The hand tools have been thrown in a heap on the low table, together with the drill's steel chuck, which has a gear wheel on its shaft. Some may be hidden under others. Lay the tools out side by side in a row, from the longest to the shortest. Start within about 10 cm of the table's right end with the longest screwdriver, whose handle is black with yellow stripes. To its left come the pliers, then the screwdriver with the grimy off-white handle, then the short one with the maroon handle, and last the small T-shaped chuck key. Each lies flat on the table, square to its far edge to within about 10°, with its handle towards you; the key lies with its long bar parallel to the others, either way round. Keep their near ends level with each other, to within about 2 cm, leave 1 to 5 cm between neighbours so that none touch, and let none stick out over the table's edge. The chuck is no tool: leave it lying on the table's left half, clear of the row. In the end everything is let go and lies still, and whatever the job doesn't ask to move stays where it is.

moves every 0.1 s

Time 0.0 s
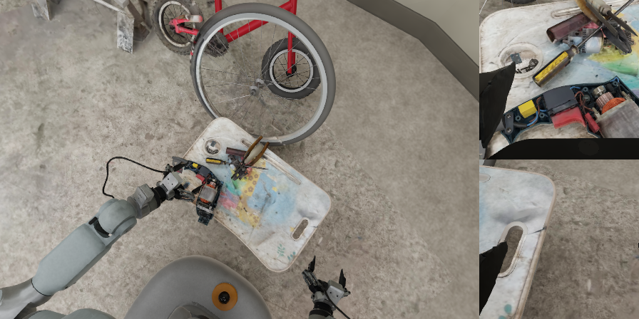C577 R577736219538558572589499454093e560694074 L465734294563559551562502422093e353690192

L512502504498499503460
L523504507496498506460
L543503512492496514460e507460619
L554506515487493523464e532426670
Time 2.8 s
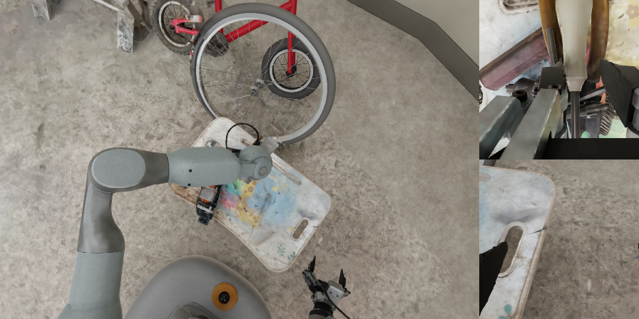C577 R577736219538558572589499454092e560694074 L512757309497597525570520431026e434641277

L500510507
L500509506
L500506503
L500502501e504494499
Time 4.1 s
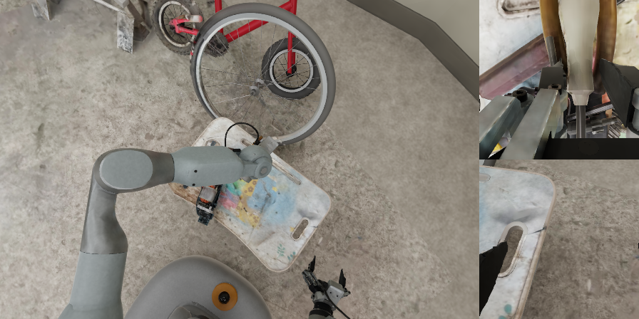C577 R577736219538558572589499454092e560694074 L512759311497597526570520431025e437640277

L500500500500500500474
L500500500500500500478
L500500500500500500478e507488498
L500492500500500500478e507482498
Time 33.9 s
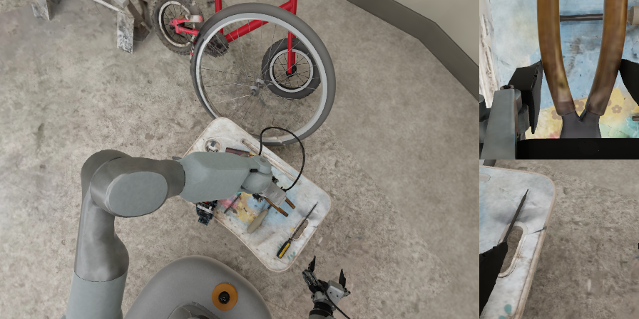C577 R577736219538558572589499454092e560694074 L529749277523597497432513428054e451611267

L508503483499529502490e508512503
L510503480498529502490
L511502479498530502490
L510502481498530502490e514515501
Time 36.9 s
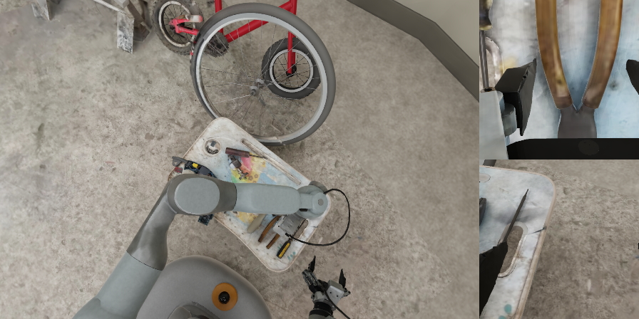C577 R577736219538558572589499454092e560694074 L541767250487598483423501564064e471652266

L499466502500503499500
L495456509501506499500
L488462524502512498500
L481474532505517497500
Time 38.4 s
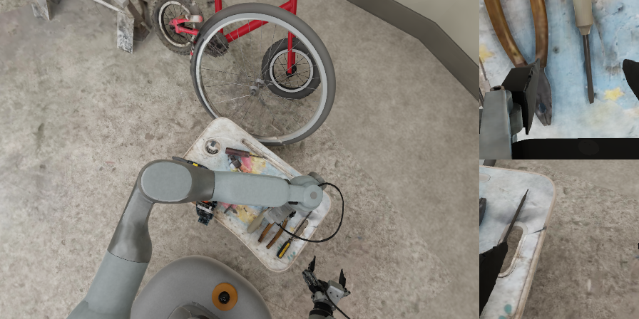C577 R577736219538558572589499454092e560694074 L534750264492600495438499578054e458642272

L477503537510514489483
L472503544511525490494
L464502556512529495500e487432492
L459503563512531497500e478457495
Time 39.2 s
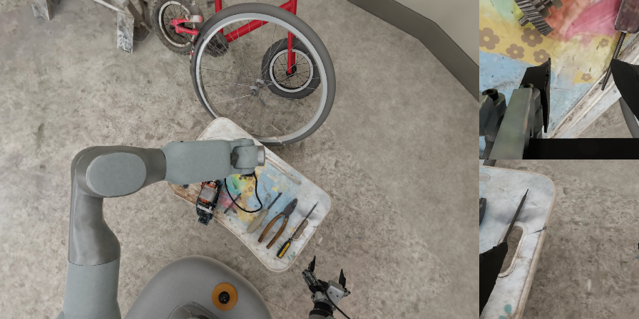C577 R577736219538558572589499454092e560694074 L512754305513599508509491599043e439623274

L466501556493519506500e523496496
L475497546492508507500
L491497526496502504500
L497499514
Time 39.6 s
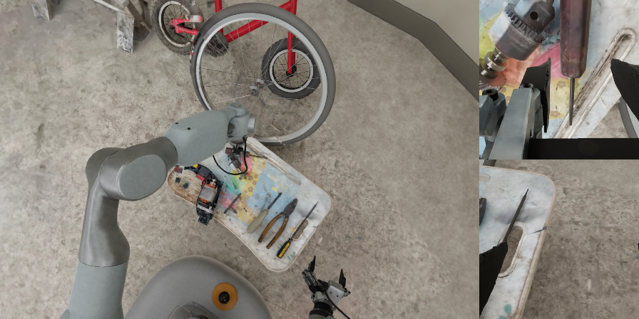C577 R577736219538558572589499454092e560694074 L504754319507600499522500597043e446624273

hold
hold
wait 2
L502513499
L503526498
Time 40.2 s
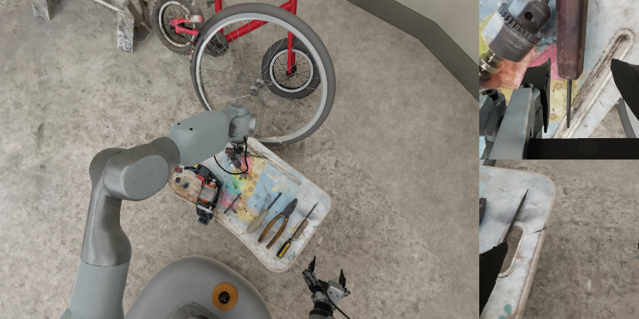C577 R577736219538558572589499454092e560694074 L505757319506600499522500597043e447626273

L504531497
L505527499
L505519500
L504514500
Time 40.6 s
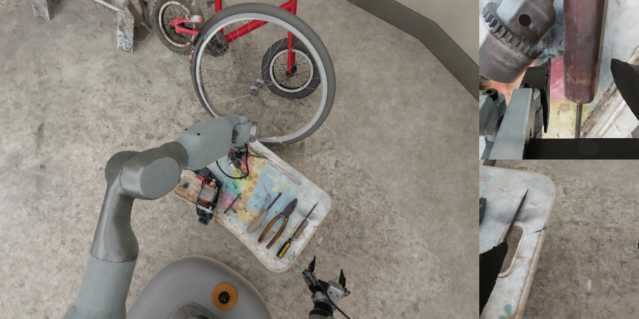C577 R577736219538558572589499454092e560694074 L505767318506600498523500597043e450633274

L504506501
L503502501
L503499501
L502499500
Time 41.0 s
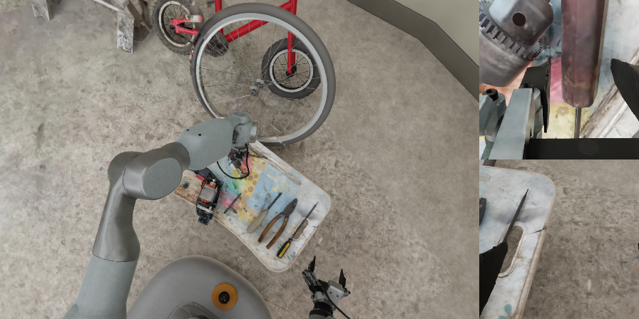C577 R577736219538558572589499454092e560694074 L506769319506600498522500597043e451634274

L502499500
L502499499
L502499499
L502499499
L502499500
L502499500
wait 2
L501499500500500499460
L501499500500500499460
L500499500500499500468
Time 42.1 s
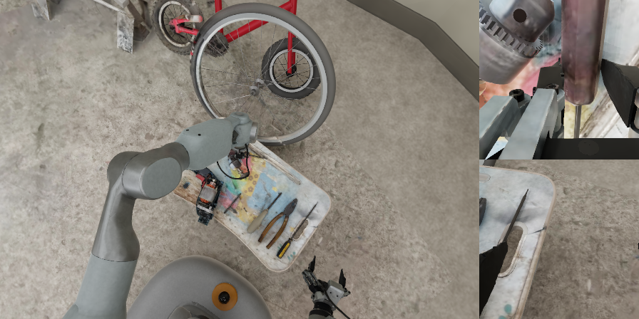C577 R577736219538558572589499454092e560694074 L506769318507600498522500597028e450634274

L500499501500500500473
L501492503500500500473
L501484506500500500473
L501470507
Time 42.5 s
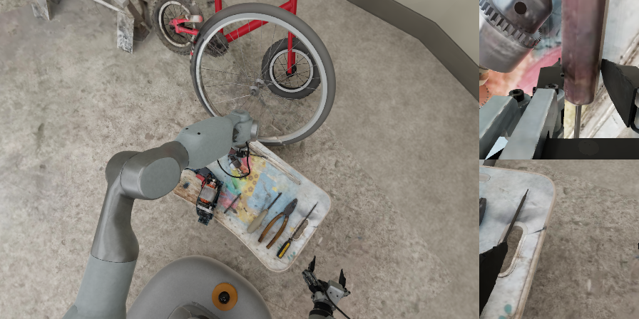C577 R577736219538558572589499454092e560694074 L507766319507600498522501597028e450633274

L499460505
L499463503
L498472501
L496487499
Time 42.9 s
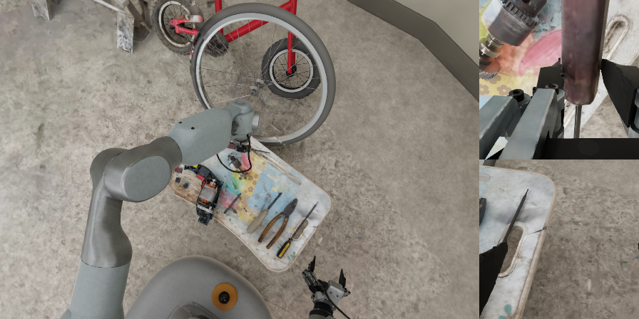C577 R577736219538558572589499454092e560694074 L508752320507600498522500597028e448624273

L497496500
L497501499
L497501500
L497501500
L497501500
L497501500
L497500501
L498500501
L498500501
L498500501
L498500501
L498500501
L498500501
hold
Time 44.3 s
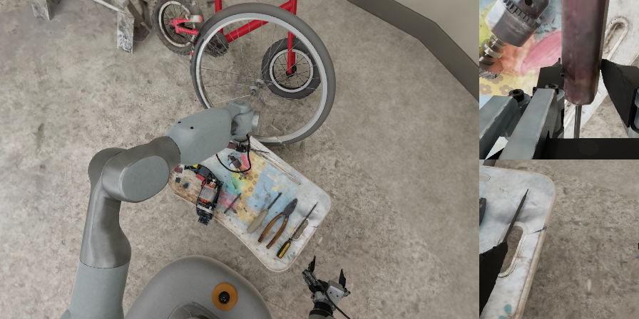C577 R577736219538558572589499454092e560694074 L507751320507600498522500597028e447622273

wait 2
L501501489500497500490
L502501477500494500490
L507502457499484500490
L508503445499474499490
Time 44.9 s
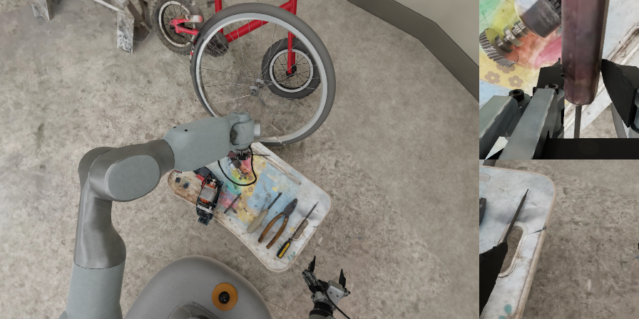C577 R577736219538558572589499454092e560694074 L507752311507600502502498600028e444620273

L508503436498472499490e489488498
L507503434498472500490e500485495
L505503438500470501490
L503504435499469501490
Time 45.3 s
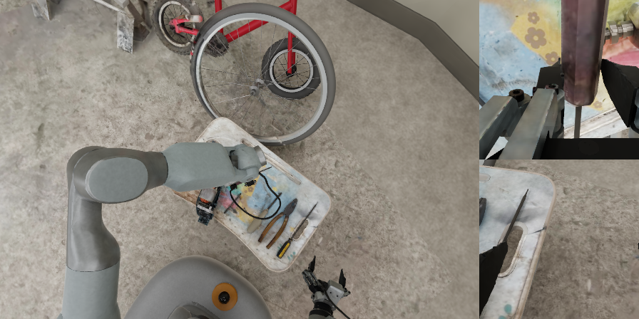C577 R577736219538558572589499454092e560694074 L510753289507600504458500591028e441616272

L505504434499469501490e518485491
L505504435499470501490e521490492
L502517447500478501490
L501528456500486501490
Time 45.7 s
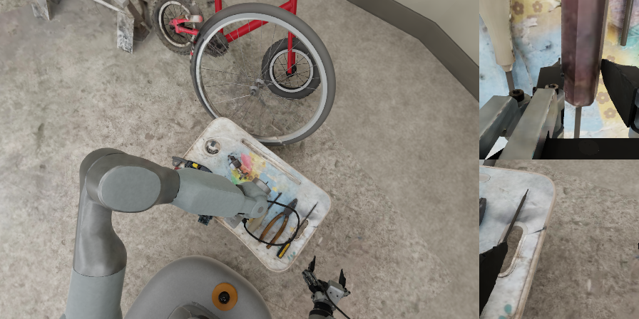C577 R577736219538558572589499454092e560694074 L512757267506600507426500567028e448615270

L499533471499494501490
L500530485e504530508
L500522497e498526508
L501515498
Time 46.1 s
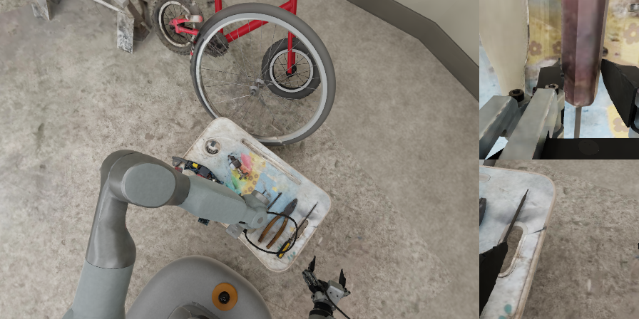C577 R577736219538558572589499454092e560694074 L511768261504600506424500565028e451624272

L502507500
L502502499
L502501499
L502501499
L502501499
L501501498
L501501498
L501501498
L501501498
L501501498500500500514
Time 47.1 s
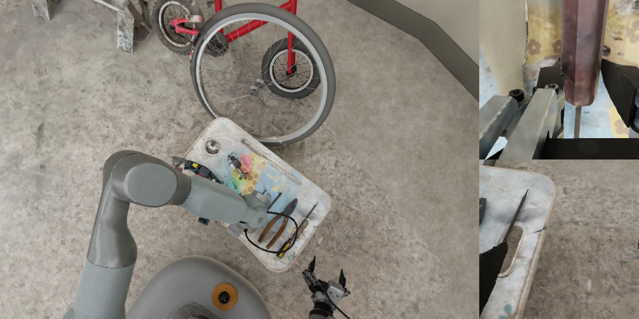C577 R577736219538558572589499454092e560694074 L512769262505600506424500565028e452626272

L500501498500500500512
L500500499499500500510
hold
L500488500
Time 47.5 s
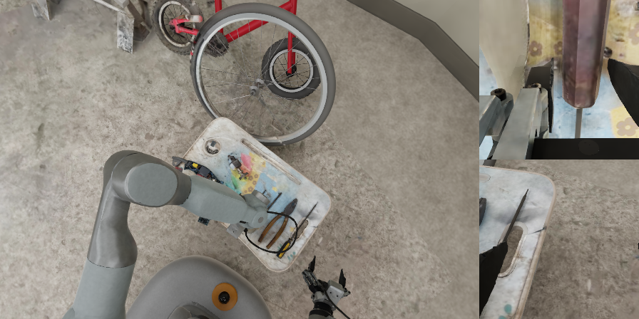C577 R577736219538558572589499454092e560694074 L512769261505600505424500565038e452626272

L500477500e485491501
L497462501e474482501
L492453501
L483451504
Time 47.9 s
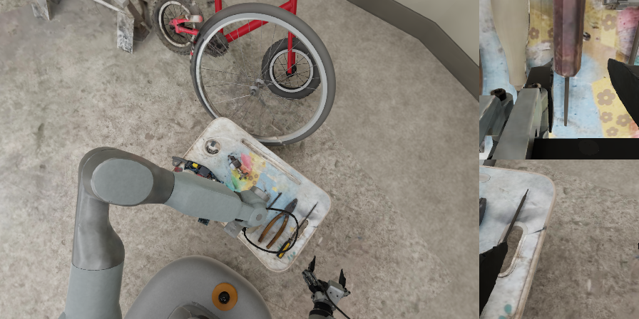C577 R577736219538558572589499454092e560694074 L510756262504600505424500565038e443619272

L475454507
L464460509
L460464510e442486492
L466475508e451494494
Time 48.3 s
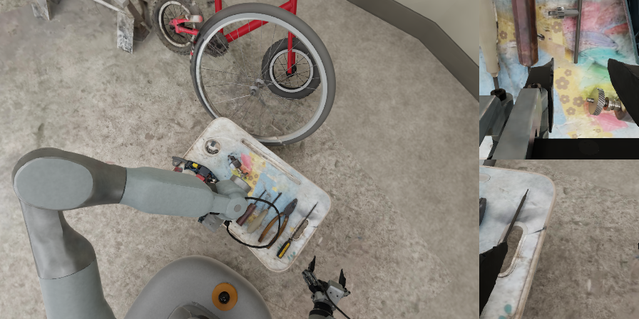C577 R577736219538558572589499454092e560694074 L496738267505600505424500565038e422609269

L477483505
L488491502
L495497500
L498500498
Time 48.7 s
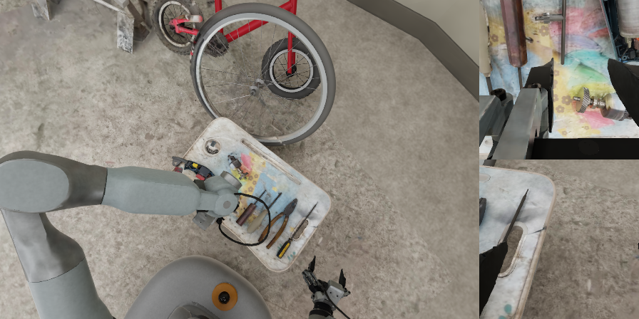C577 R577736219538558572589499454092e560694074 L492735268505600505424500565038e415608268

L498500499
hold
hold
hold
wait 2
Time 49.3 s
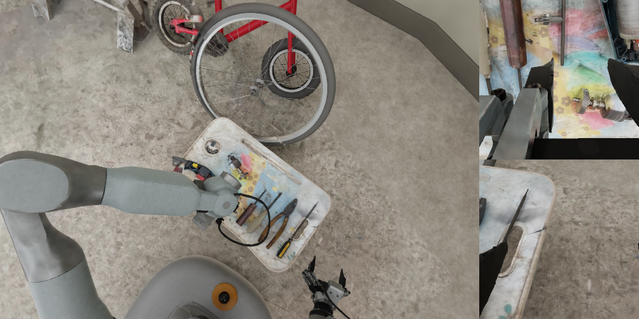C577 R577736219538558572589499454092e560694074 L492735268505600505424500565038e415608268

hold
hold
hold
hold
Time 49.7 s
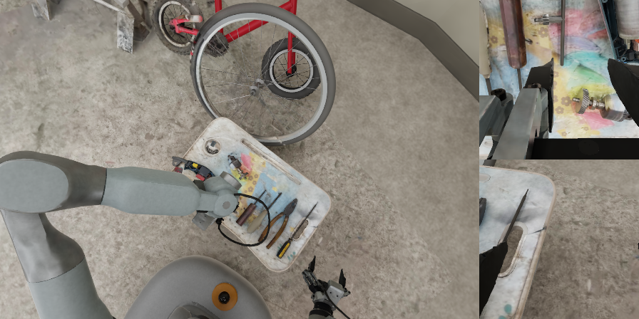C577 R577736219538558572589499454092e560694074 L492735268505600505424500565038e415608268

hold
hold
hold
hold
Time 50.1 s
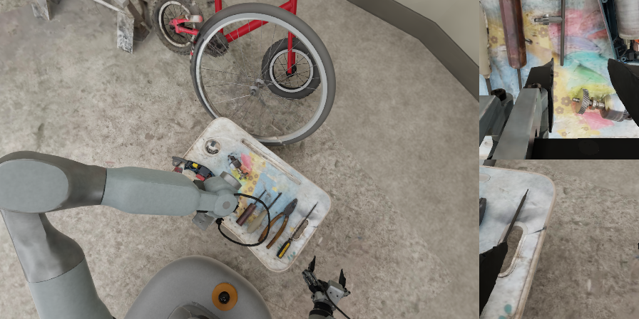C577 R577736219538558572589499454092e560694074 L492735268505600505424500565038e415608268

hold
hold
hold
hold
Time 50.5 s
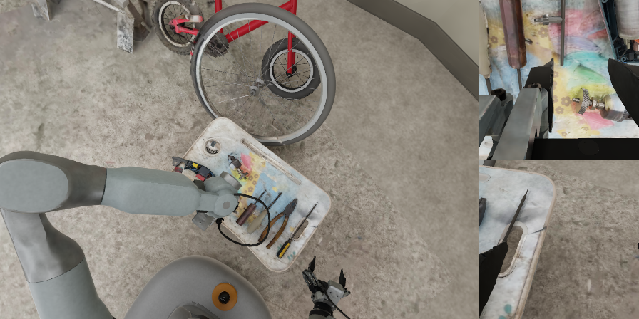C577 R577736219538558572589499454092e560694074 L492735268505600505424500565038e415608268

done
